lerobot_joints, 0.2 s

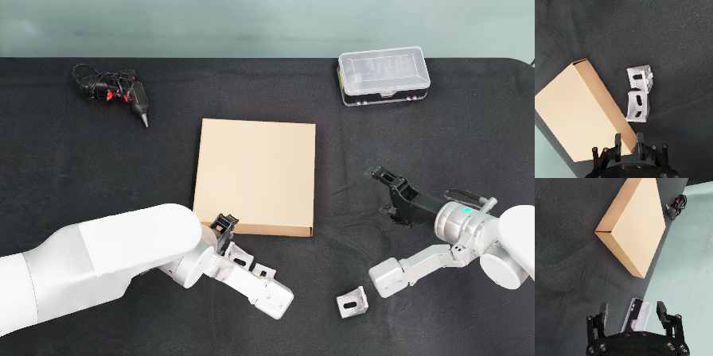R joints 64 60 -86 -89 -20 -13 14, 538 -188 118, 58 56 -59, 42 41 81, 70. L joints -85 33 108 -97 2 33 -46, 470 63 86, 37 -18 -91, -75 53 -40, 23. Camera 99 -6 1088, 43 0 -90, -1 -100 0
{"right_j1.pos": 63.5, "right_j2.pos": 60.3, "right_j3.pos": -85.7, "right_j4.pos": -89.2, "right_j5.pos": -20.4, "right_j6.pos": -12.6, "right_j7.pos": 14.0, "right_grip.pos": 100, "left_j1.pos": -85.3, "left_j2.pos": 33.2, "left_j3.pos": 107.7, "left_j4.pos": -97.4, "left_j5.pos": 2.3, "left_j6.pos": 32.8, "left_j7.pos": -46.1, "left_grip.pos": 33}

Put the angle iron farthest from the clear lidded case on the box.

{"right_j1.pos": 63.5, "right_j2.pos": 60.5, "right_j3.pos": -85.8, "right_j4.pos": -89.2, "right_j5.pos": -20.4, "right_j6.pos": -12.5, "right_j7.pos": 14.1, "right_grip.pos": 100, "left_j1.pos": -86.2, "left_j2.pos": 27.4, "left_j3.pos": 107.4, "left_j4.pos": -93.4, "left_j5.pos": -0.7, "left_j6.pos": 37.1, "left_j7.pos": -52.7, "left_grip.pos": 32}
